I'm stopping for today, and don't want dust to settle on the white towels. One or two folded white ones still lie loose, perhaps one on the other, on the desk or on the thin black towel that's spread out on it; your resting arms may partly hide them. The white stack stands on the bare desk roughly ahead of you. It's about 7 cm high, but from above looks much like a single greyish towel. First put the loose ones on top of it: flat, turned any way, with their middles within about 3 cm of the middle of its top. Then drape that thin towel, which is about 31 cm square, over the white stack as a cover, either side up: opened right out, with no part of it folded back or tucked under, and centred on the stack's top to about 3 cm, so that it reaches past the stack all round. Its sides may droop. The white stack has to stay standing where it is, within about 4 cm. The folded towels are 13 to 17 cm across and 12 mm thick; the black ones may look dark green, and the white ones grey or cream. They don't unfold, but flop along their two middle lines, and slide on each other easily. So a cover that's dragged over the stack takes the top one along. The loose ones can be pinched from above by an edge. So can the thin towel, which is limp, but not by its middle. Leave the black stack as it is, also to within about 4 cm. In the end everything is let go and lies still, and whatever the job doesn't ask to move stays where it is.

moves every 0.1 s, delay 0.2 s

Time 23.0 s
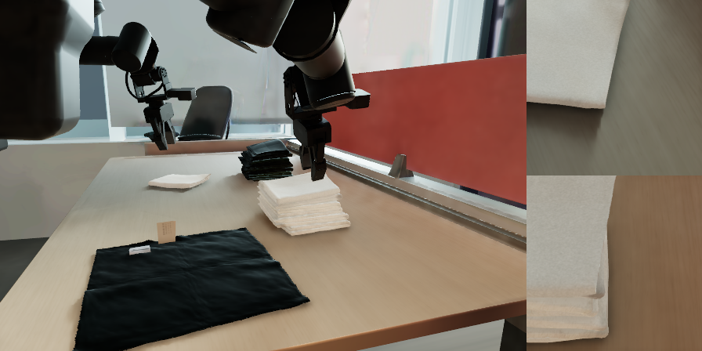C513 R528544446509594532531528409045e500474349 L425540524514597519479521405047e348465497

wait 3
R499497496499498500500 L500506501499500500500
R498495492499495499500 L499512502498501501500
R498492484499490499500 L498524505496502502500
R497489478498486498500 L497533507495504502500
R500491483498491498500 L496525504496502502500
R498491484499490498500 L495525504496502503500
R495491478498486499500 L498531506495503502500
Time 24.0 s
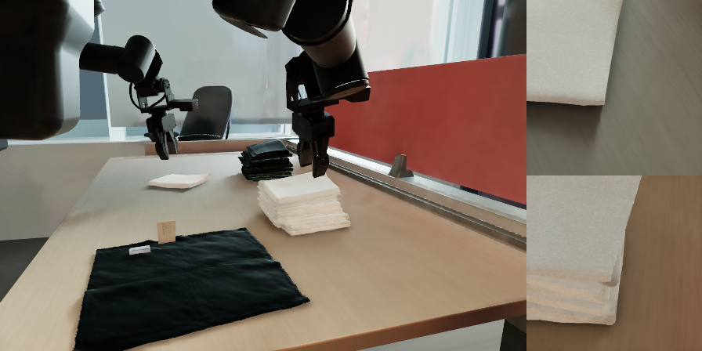C513 R527540439506595531545525414045e502470344 L425551527512598513475516404047e350465499

R500491479498488498500 L497528505496503502500
R499490478499486497500 L497527504496502502500
R495489472500482497500 L498530504496502502500
R497488467500481496500 L498527503498501502500
R497489468500481496500 L499521501
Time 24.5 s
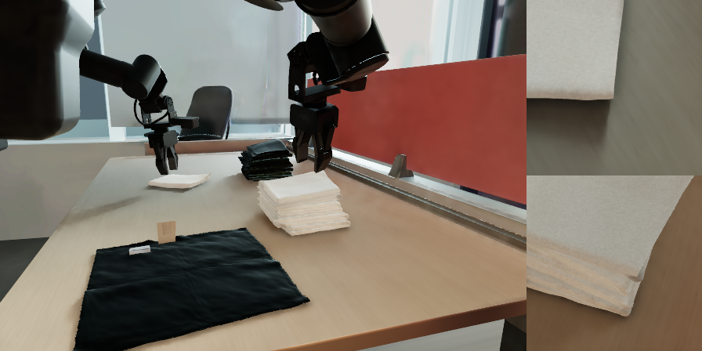C513 R525535427500595530567522429045e504465337 L424565529510599505470508405047e354466502

R495489469501481496500 L501513500
R495488469502481496500 L501509500
R495489468501481496500 L502504500500500500460
R495489469500481496500 L501501499499500500460
R495490470500480497500 L501500500500500500464
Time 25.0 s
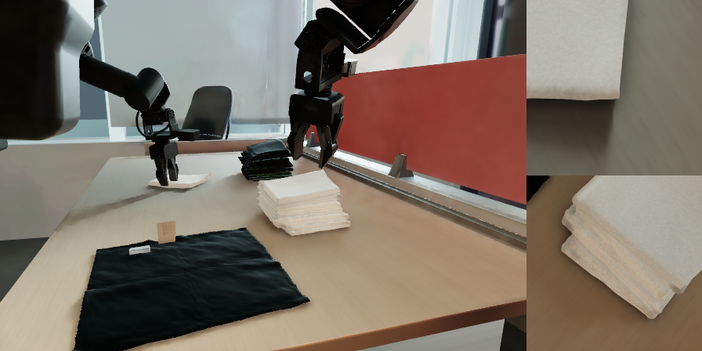C513 R522530410496595531588518457045e504459324 L424571530508600505470507405036e357469503

R495490470499480497500 L501500500500500500484
R495491469498481496500 L500500500500500500491
R494492469498481495500e494473474 L500500499500500500491
R494493469498480495500e492471472 L500500499500500500491
R495493468498480495500
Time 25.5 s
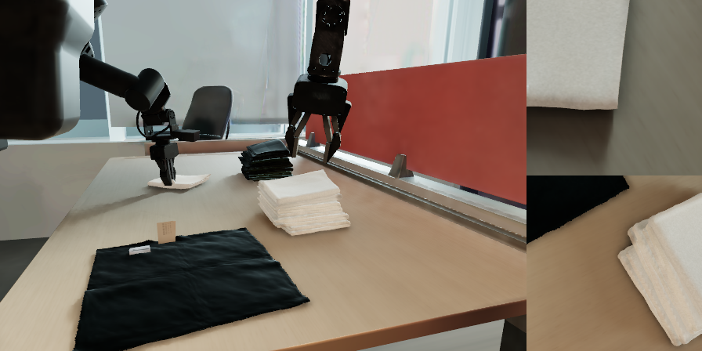C513 R519526395491596527599512490045e501452312 L424571530508600505470507405010e357469503

R493494469499480496500 L500494501
R493494471499482496500 L501489502
R496497480499489497500 L501491503
R497498486499492498500 L500489503
R497498488500492498500 L500486503
